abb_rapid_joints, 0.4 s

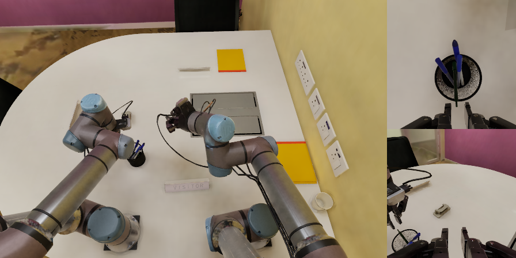R joints 101 -117 136 -157 -63 159, 368 47 332, 57 57 -60, 71 -71 0, 20. L joints 70 -111 131 -110 -91 241, 339 295 161, 0 0 -100, -99 -17 0, 21. Camera -154 -45 1080, 53 1 -85, -2 -100 -2
T_ROB_R: MoveAbsJ [100.5,-116.8,135.7,-157.2,-63.2,158.7], vmax, fine, tool0;
T_ROB_R: g_MoveTo 20.4;
T_ROB_L: MoveAbsJ [69.8,-111.5,131.3,-109.7,-90.6,240.8], vmax, fine, tool0;
T_ROB_L: g_MoveTo 20.9;

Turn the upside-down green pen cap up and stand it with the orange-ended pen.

T_ROB_R: g_MoveTo 20.6;
T_ROB_L: MoveAbsJ [69.6,-109.1,134.7,-115.6,-90.5,240.2], vmax, fine, tool0;
T_ROB_L: g_MoveTo 20.8;
